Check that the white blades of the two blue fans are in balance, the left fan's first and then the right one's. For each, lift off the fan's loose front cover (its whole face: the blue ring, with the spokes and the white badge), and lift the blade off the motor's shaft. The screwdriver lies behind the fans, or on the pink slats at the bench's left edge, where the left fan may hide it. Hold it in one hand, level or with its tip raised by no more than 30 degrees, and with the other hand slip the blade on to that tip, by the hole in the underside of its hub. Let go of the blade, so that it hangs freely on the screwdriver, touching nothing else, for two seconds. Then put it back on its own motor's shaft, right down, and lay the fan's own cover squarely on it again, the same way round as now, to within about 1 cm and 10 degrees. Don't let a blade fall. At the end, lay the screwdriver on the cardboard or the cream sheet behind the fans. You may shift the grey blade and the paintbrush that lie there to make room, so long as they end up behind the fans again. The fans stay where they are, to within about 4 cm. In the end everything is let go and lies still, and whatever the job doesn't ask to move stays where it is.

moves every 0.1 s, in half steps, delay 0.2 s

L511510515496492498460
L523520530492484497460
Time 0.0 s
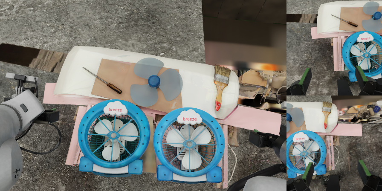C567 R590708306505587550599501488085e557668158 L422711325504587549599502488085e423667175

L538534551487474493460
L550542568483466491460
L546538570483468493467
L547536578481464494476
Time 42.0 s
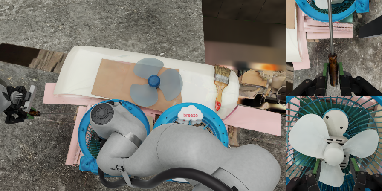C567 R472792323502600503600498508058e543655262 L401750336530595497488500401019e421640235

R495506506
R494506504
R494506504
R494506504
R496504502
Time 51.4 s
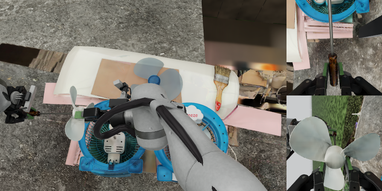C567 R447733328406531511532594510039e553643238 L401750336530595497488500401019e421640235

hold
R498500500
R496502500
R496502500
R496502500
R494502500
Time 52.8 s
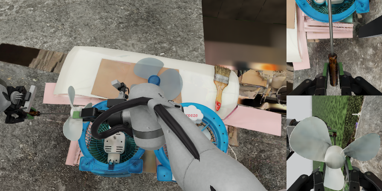C567 R445734329405531511532594510039e552643240 L401750336530595497488500401019e421640235

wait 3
R494502499
R488504499
R484506499
R482506499
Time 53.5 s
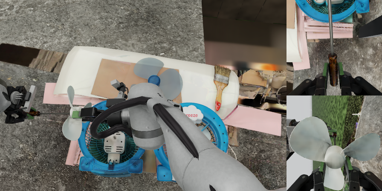C567 R444734329406531511532594510039e552644240 L401750336530595497488500401019e421640235

R486506501
R490504501
R494502500
R496502500
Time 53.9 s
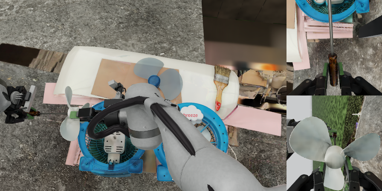C567 R442735329405531511532594510039e551644241 L401750336530595497488500401019e421640235

hold
hold
hold
hold
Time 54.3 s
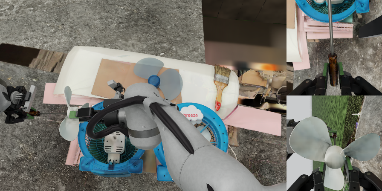C567 R442735329406531511532594510039e551644242 L401750336530595497488500401019e421640235

hold
R502500502500500500520
R502500502500500500520
R502500502500500500520
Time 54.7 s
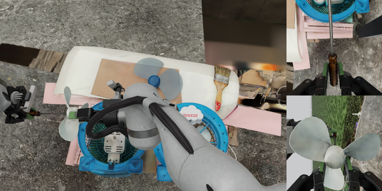C567 R442735329406531511532594510039e551644242 L401750336530595497488500401019e421640235

R500500500500500500514
R500500500500500500505
hold
hold
